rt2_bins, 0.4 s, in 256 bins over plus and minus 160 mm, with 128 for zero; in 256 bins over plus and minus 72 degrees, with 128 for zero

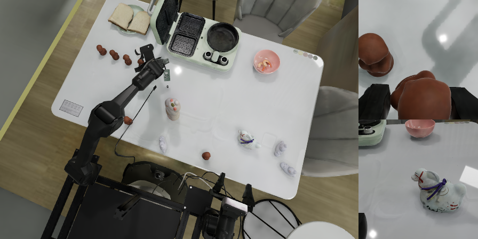R 178 -295 199, 95 -2 -31, -2 -100 0, 83. L 564 209 83, 44 35 -83, 62 -78 1, 38. Camera 177 -74 944, 20 7 -98, 34 -94 0

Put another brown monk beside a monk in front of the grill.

0 128 128 128 128 128 128 0 129 127 100 128 129 128 255
